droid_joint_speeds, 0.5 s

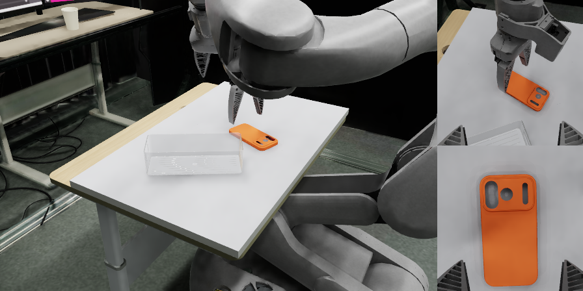R joints -4 -37 -94 -83 -10 21 78, 527 -114 68, 1 2 -100, 36 93 2, 98. L joints 16 64 51 -122 -48 69 -54, 486 80 271, 15 -56 -82, -96 -28 2, 97. Camera 3 912 630, 45 -74 -50, -86 -52 0

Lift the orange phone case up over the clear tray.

[0.12, 0.05, -0.18, 0.04, 0.06, 0.01, -0.09, 0.18, -0.03, -0.01, 0.03, 0.01, 0.02, 0.00, -0.02, 0.18]
